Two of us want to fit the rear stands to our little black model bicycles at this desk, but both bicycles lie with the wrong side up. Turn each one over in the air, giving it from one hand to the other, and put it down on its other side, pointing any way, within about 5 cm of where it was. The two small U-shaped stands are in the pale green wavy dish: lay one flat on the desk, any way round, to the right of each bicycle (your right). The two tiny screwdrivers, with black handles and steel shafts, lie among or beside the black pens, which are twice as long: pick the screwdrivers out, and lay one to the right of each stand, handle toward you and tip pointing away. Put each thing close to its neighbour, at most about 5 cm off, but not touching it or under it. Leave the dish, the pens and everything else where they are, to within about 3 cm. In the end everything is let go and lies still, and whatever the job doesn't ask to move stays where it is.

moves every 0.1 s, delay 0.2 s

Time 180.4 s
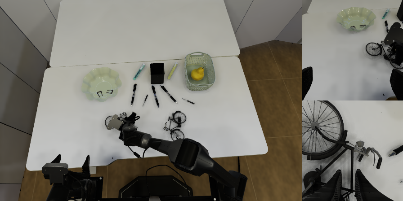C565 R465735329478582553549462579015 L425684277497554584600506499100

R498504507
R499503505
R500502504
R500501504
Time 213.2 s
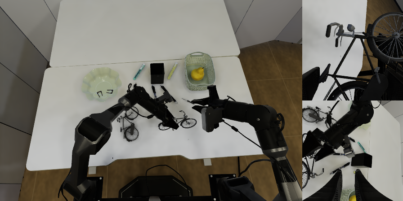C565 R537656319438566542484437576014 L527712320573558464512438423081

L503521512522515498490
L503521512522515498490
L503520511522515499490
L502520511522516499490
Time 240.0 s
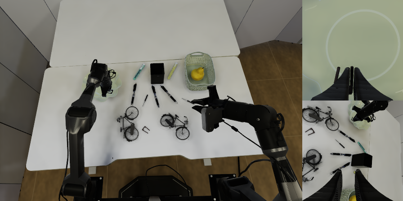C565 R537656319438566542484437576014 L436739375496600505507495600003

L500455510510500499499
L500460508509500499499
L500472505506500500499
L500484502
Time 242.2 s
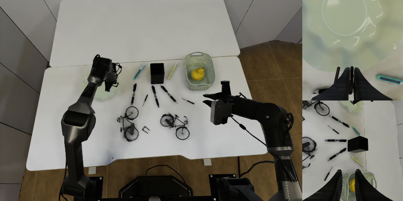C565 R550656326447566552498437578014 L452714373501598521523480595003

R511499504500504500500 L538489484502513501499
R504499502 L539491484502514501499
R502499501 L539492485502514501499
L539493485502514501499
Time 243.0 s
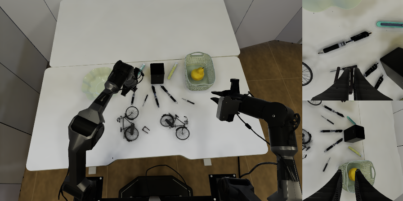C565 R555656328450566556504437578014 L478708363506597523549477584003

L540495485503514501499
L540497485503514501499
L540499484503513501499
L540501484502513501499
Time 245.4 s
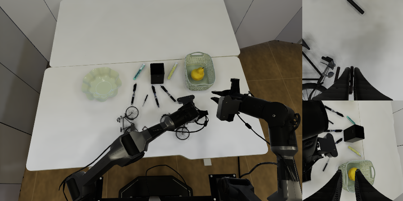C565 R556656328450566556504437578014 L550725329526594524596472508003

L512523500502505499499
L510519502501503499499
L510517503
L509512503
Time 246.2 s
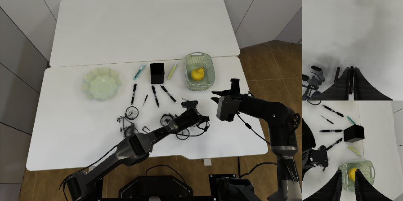C565 R556656328450566556504437578014 L554736329526594523596473502003

L504509501
L504508501
L503507501
L502507500
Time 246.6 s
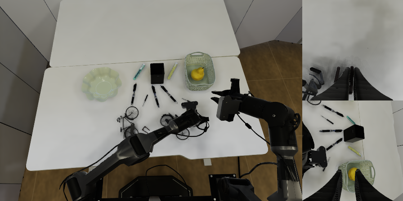C565 R556656328450566556504437578014 L554738329527593524596472502003

L502507500
L502506500
L502505500
L502504500
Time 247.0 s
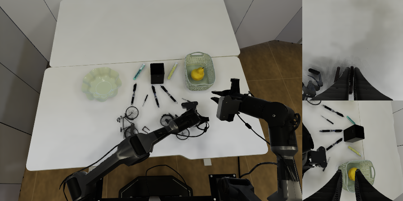C565 R556656328450566556504437578014 L554739329527593524596472501003

L501504500
L500502500
hold
hold
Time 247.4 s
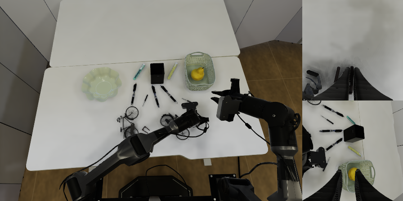C565 R556656328450566556504437578014 L555740330527593524596472501003

hold
hold
L500500500500500500514
L500500500500500500510
L500500500500500500506
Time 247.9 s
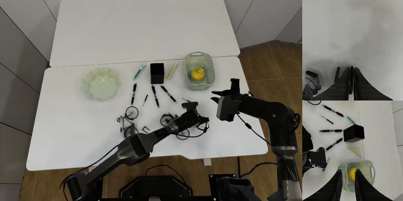C565 R556656328450566556504437578014 L555740330527593524596472501005

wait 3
L500494500
L500488500
R500507504498502500513 L495475497
R500514508496503501513 L491462495
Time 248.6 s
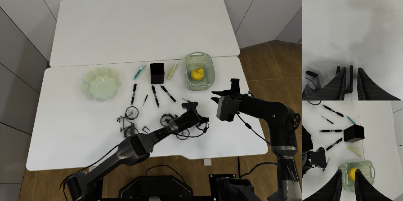C565 R556656328450566556504437578014 L555740330527593524596472501012

R500515509496504501507 L490462494
R499521512495505502500 L486460500500501501506
R498527514493506502500 L481462504500503502506
R498527513493506502500 L480467506500503503500
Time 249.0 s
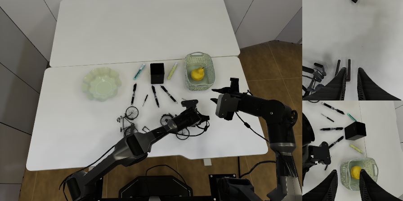C565 R556660331452568555508441580026 L553729329528593525596471500014

R498531515492507502500 L475471513500504504500
R498535518492508502500 L470475518500504505500
R497539520491509503494 L465482522499505505500
R498541520490510503494 L462485524499505505500
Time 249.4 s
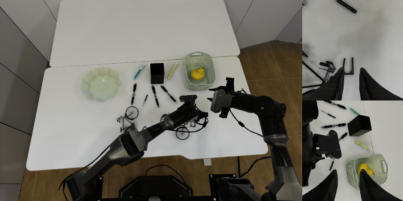C565 R556669336454572552515449585026 L547721332526594523597474495017

R497541520490510503500 L461492524499505505500
R497541519491511502500 L462496523499505506500
R497541519491511502500 L462499523499505506500
R497541518491510502500 L463499523499505505500
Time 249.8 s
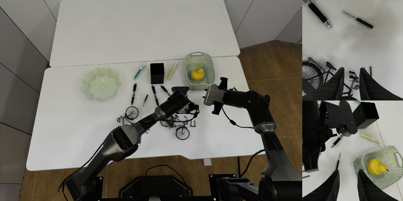C565 R555682342458577548527460588021 L535718340523595521597479490017

R497541518491510502500 L463500522499505505500
R496541517491510502500 L463501522499505505500
R496541517492511502500 L463501522499505505500
R496540518492511502500 L462502521499505505500
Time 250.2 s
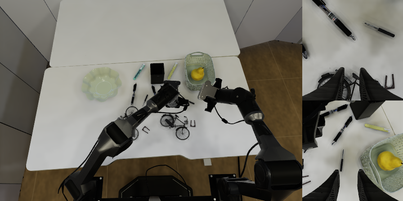C565 R555696348461581543538471588021 L524720348519596519597484484017

R496539518493511502500 L462502520499505505500
R496538518493510502500 L462503520499505505500
R496536519494510502500 L463503521499505504500
R496536519494511502500 L463503520499506504500
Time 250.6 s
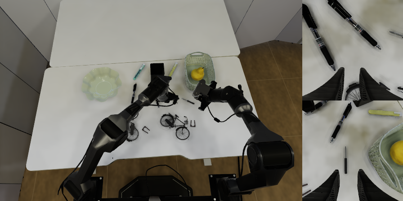C565 R554710353464585538550482585021 L512723355515597518597489478017

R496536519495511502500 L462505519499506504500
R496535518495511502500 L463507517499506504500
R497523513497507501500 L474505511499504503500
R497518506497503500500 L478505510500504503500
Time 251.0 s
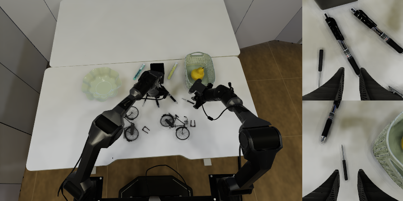C565 R554724359467588535560491579021 L500725362512598516596492472017

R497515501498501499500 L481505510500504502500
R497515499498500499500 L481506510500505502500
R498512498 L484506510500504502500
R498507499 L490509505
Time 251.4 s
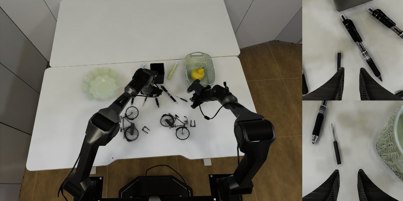C565 R553730359468589532564495577021 L494726365511598516594495467017

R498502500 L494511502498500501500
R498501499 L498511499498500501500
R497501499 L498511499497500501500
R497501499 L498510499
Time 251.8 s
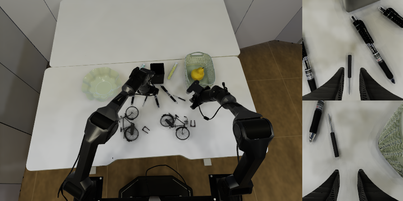C565 R554732360469590531564495577021 L491729366510599514594496465017

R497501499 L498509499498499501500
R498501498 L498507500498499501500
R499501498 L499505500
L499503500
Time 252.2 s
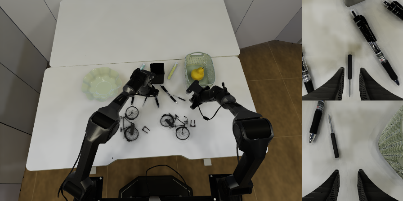C565 R553732359469590532563494577021 L491732365509599512593496464017

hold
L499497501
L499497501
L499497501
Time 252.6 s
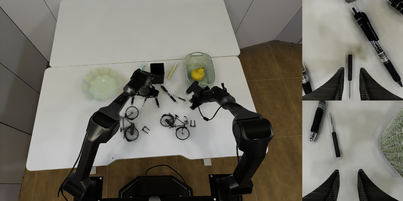C565 R553732359469590532563494577021 L491734365508599511593496464017

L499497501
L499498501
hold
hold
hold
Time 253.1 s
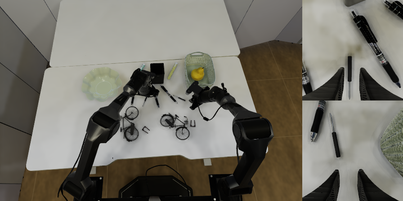C565 R553732359469590532563494577021 L491732366509599512593496464017

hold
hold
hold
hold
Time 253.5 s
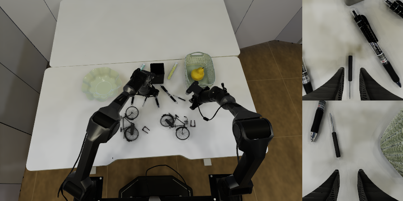C565 R553732359469590532563494577021 L491733366508599512594496465017

hold
L500507499498499501500
L499514498497498502500
L498517497496499502500
L498517496497499502500
L498514497498500502500
L498512497498500501500
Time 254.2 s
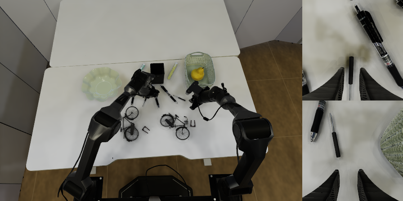C565 R553732359469590532563494577021 L490738365506599508594497467017

L498511497
L498510497498501501500
L499507497
L499506498
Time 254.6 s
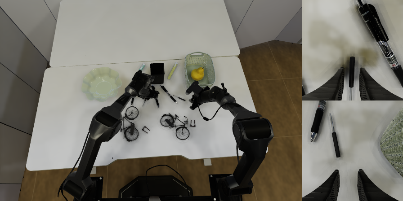C565 R553732359469590532563494577021 L490740364506600507594497467017

L499504499
L499504499
L500504499
L500504499
L500504499
L500503499
L500503499499500501483
L499503499499500501483
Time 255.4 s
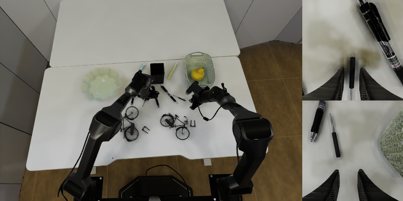C565 R553732359469590532563494577021 L490740364505600506594497467017

L500503498499500501495
L500503498
L500503498
L500502498
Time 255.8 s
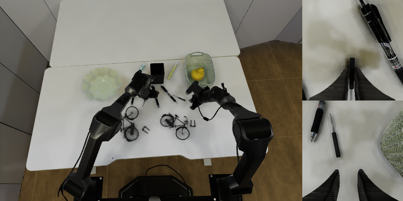C565 R553732359469590532563494577021 L490740365505600506594497467005

L501498499500500500496
L501494500501500499496
L502486502503500499496
L503478504504500498496
L504466505506500497496
L505455508509500495496
L504459507508500496496
L504469506506500497496
L503480503504500498496
L502483503504500498496
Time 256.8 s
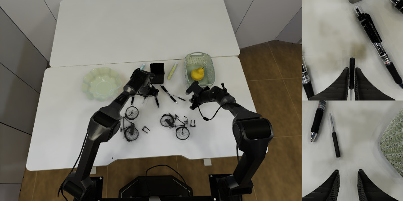C565 R553732359469590532563494577021 L490733366508599510594496467005

L503483504504500498496
L503483503504500498496
L503485503503500498496
L502489503
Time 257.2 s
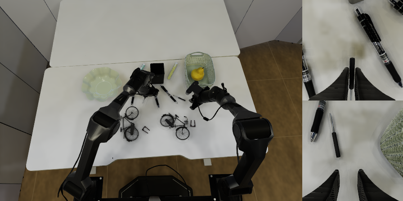C565 R553732359469590532563494577021 L491731366508599512594496467005

L501495502
L500498502
L500498501
L500498501
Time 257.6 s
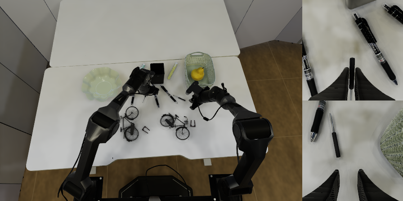C565 R553732359469590532563494577021 L491730366509599512594496467005

L500498501
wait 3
L503499498501505501496
L506499495501511501496
L510498490501518502496
L513499486501523503496
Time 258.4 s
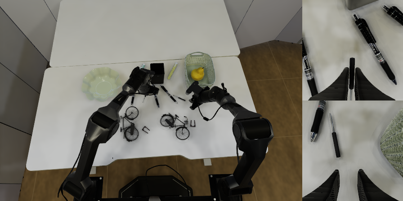C565 R553732359469590532563494577021 L491729366509599513593496464005

L514501483501526503496
L514503481500527504496
L514503481500527504496
L513503481500527503496
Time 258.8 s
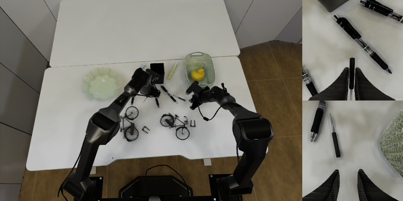C565 R553732359469590532563494577021 L496727363510599512581499441005

L511503480500527504496
L510503479500526504496
L510503479500526504496
L509503479500526504496
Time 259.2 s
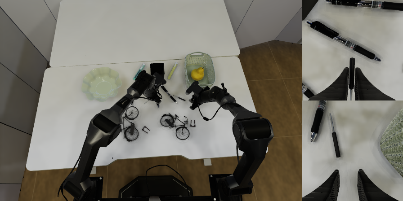C565 R553732359469590532563494577021 L500726358510599510560502420005

L508504479499527504496
L507505479499527504496
L505505478499527504496
L503505476499526505496
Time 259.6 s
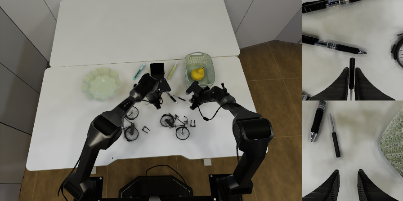C565 R553732359469590532563494577021 L503726353510599508535504407005

L502505476499526505496
L502505476499526505496
R494491498499497497500 L501505477499527505496
R488483497498493493500 L499505478499527505496
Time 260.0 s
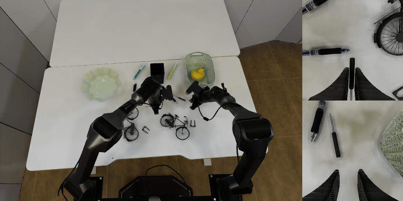C565 R553732359469590532563494577021 L505726346508600504508504400005

R480478499497490489500 L498506478499527505496
R476476502496487486500 L497506477499527506496
R475483507495487484500 L496506477499527506496
R476492511494488482500 L496506478499527506496
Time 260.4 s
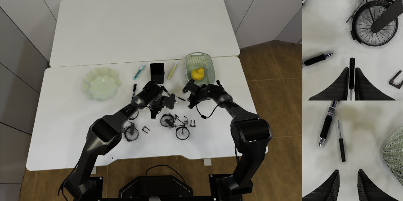C565 R547726359474593528555490583021 L506726339506600501479502402005

R479503513492489481500 L495507478499527506496
R481508514491490481500 L495507478499526506496
R488511516491490480500 L494508478499526507496
R494512517492491480500 L495508478499527507496
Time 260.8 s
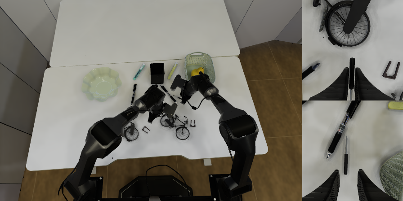C565 R538724364488598519539487591021 L506726332502600499452500412005

R501521509492494485500 L494508479499527507496
R505529500491497489500 L494508479498527507496
R505523496493499494500 L493509480498527507496
R504513498496500496500 L493510480498527507496
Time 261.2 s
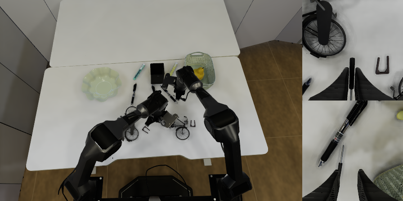C565 R536731367503600509529490595021 L506727325496600498427496431005

R504504500 L493510481499527507496
R503500502 L494511482499527507496
R504501502 L494511484499527507496
R504501502 L494512485498527507496
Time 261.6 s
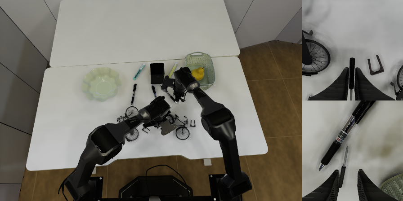C565 R536732367504600507529492595021 L505729320491600498413491452005

R503502501 L493512487498527508496
R502502500 L493512487499526508496
L494517491497519508496
L494520494496511507496
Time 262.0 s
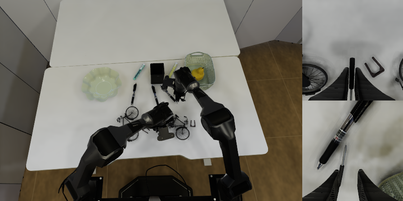C565 R537733367506600507529491595021 L505731316486599501403486478005

L494521496496505507496
L494518497496502506496
L494516497497502506496
L494515497497502506496
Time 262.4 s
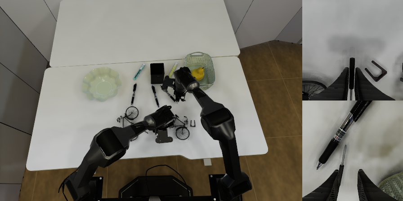C565 R537733367506600507529491595021 L505735315483598500403483486005

L493515496497501506496
L493513496497501505496
L493512497497501505496
L493512497497501505496
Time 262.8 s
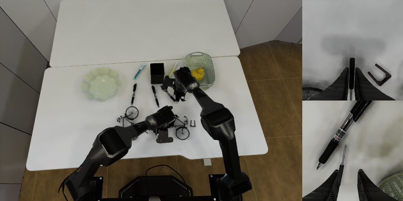C565 R537733367506600507529491595021 L505737315481598498403481486005

L493511497498501505496
L492509496498501505496
L492508497498501504496
L493507497498501504496
